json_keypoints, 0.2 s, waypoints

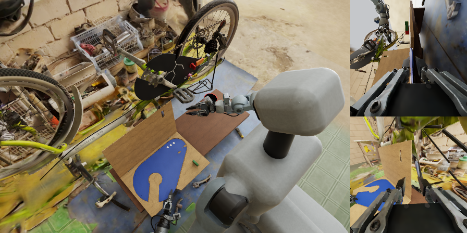R 484 -127 354, 64 74 -20, 74 -66 -9, 34. L 246 216 149, 57 -82 -1, -1 0 -100, 17. Camera -18 423 1436, 41 -36 -84, -67 -74 0
{"right": {"points": [407.4, -215.9, 378.2, 464.0, -109.0, 356.2, 503.9, -144.7, 351.2]}, "left": {"points": [176.8, 314.0, 149.6, 245.6, 215.9, 130.2, 245.9, 215.7, 166.8]}}

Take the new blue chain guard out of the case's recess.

{"right": {"points": [374.3, -232.9, 381.2, 439.1, -132.9, 350.7, 475.6, -172.1, 347.0]}, "left": {"points": [179.0, 313.3, 149.7, 247.9, 215.2, 138.7, 248.0, 215.1, 158.7]}}
